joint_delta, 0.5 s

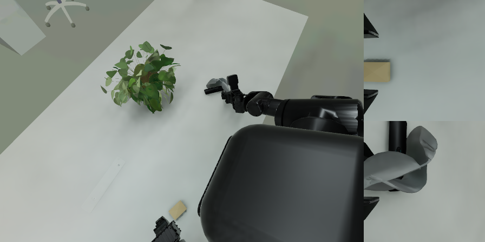R joints 43 -36 -9 -98 -63 9 -43, 225 -580 64, 39 -60 -70, -73 -67 17, 43. L joints -13 57 -86 -141 119 -66 78, 164 185 136, 0 0 -100, 94 -33 0, 71. Camera 183 43 954, 19 -34 -92, -87 -50 0

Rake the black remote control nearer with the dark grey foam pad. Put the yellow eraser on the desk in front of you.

R541478421421457562473457 L467502465495519482485501
